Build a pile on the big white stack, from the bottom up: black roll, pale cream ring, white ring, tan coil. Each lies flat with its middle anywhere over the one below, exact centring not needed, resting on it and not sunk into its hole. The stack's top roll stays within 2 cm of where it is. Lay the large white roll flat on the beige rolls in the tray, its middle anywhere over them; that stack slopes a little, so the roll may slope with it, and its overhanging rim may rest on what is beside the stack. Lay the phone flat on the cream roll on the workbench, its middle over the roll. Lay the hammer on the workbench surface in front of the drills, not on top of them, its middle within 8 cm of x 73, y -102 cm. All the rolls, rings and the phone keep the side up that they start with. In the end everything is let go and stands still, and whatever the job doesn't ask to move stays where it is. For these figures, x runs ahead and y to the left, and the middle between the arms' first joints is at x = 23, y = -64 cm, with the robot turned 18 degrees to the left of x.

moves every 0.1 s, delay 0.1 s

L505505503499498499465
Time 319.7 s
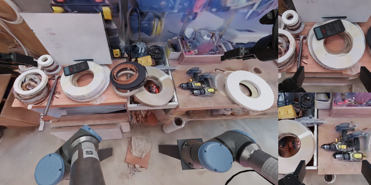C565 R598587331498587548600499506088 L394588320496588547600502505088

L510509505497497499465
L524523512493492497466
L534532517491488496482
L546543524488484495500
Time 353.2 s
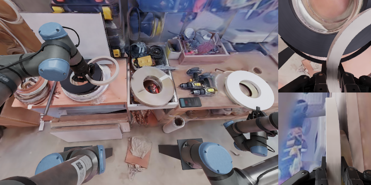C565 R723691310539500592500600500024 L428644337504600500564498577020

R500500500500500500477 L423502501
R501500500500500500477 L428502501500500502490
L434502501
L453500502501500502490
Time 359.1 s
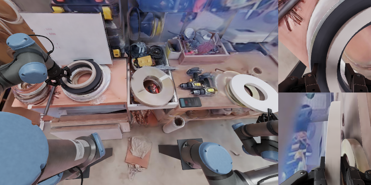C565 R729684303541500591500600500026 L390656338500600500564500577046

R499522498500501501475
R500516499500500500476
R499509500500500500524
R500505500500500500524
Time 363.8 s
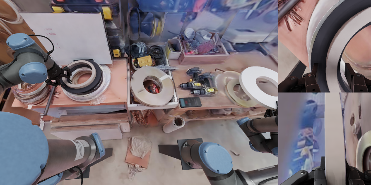C565 R725661310539501592499600499026 L390656338500600500564500577046

R500498500
hold
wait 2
R496498504 L500492500
R492498508 L500485500
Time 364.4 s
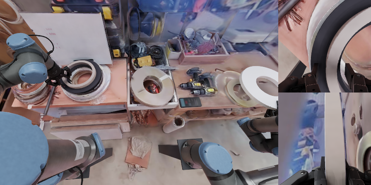C565 R725660310539500592500600499026 L390656338500600500564500577046

R481496518500501501490 L495469501500500500510
R474496525 L491460500500500500510
R460493538500502500490 L473466498500500500509
R454492545 L459480496
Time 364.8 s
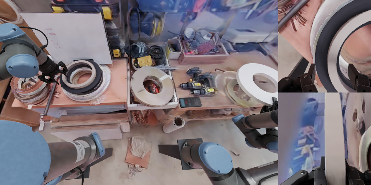C565 R716658319540501591500600499026 L387644338500600500564500577056

R446490552500502500490 L439495494
R446489552 L431501494
R443489553500502500490 L424505493
R444489553500502500490 L424504493
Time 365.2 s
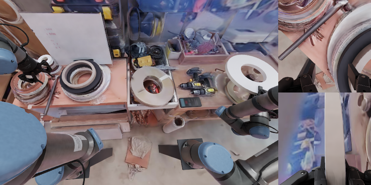C565 R699655336542501591500600499026 L366643336500600500564500577055

R442489551500503500490 L424504492
R440489548 L424505492
R436489543501502500490 L424506492
R434489540 L424506493
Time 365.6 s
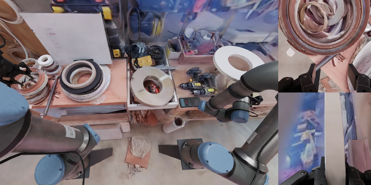C565 R677651355545501589500600499026 L338644333500600500564500577055

R431489535 L430505493
R430489532 L436504494
R427490526500501500490 L454503495
R426490522 L469503497
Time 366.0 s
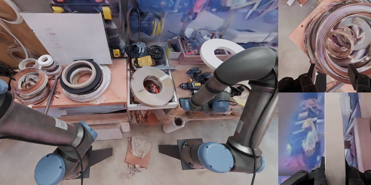C565 R649646370546500589500600500026 L311646331500600500564500577055

R424492515 L487502498
R424492510 L494501499
R423494502
R423495498
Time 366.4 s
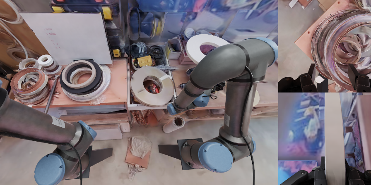C565 R624643374547500588500600500026 L308646331500600500564500577055

R423497490
R424498485
R425500478
R427501474
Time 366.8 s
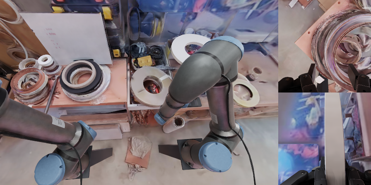C565 R592642370547500588500600500026 L308646331500600500564500577055

R430505467
R432508463
R437513456
R440514452
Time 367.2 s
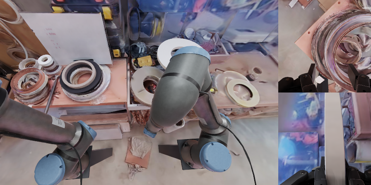C565 R570643359547500588499600500026 L308646331500600500564500577055

R446519447500499499490
R449521445499498499490
R452522443
R453522442500498498490
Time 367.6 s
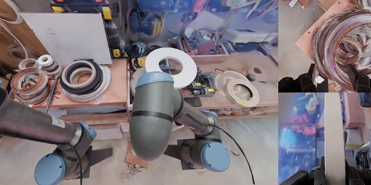C565 R547651337545501589499600500026 L308646331500600500564500577055

R455521443500498498490
R456520445500497499490
R463516454
R469513461
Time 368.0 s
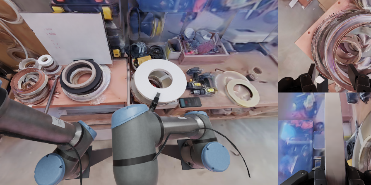C565 R533658319543501590498600499026 L308646331500600500564500577055

R481508475
R486505483
R495501493
R497500497
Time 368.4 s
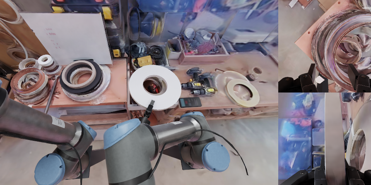C565 R525662309543502590498600499026 L308646331500600500564500577055

hold
hold
hold
hold
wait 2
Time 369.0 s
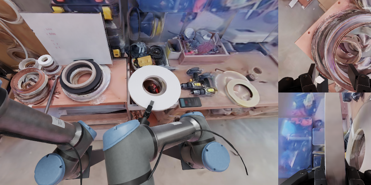C565 R525662309543501590499600500026 L308646331500600500564500577055

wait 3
R500505500500499501490 L500508500
R500510500500499503490 L500515500
R500523500499500509490 L500531499
R500531499498500513490 L500542499
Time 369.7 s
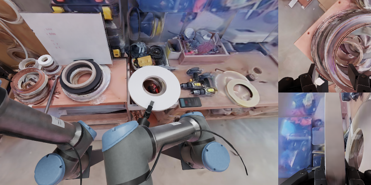C565 R525665309542502591496600500026 L308651331500600500564500577055

R500533499498500512490 L501546499
R500528499499500508490 L501542500
R499524500500500504490 L501530500
R500523500 L501522500
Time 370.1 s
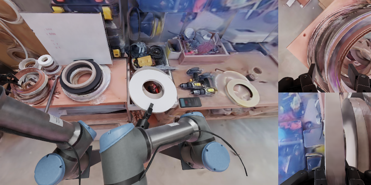C565 R525676309541509591484599498026 L308666331500600500564500577055

R500518500 L501510500500500500460
R499515500 L501505500500500500460
R499508500500500501531 L501501500500500500460
R499505500500500501531 L501501500500500500463
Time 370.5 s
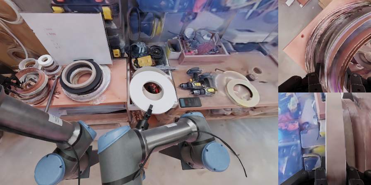C565 R525681309541508591484599498025 L308669331500600500564500577026

R500501500500500501532 L501500500500500500475
R500501500500500500522 L501500500500500500475
R500501500499500500510 L501500499500500500475
hold
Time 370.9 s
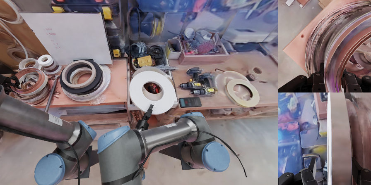C565 R525681309541508591484599499057 L308669331500600500564500577026

hold
hold
hold
R498500492
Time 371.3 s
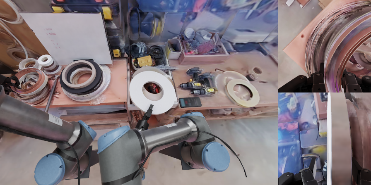C565 R525681309541509591484599498056 L308669331500600500564500577026

R497500484
R493499464
R490498450
R490494444501501502500
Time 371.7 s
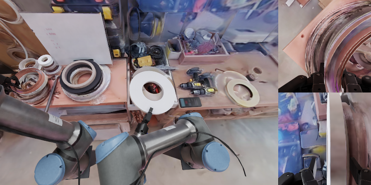C565 R523681298541509591484599498056 L308669331500600500564500577026

R493490449501503503500
R502476468501509509500
R508463483501514514500
R520453500502521521532
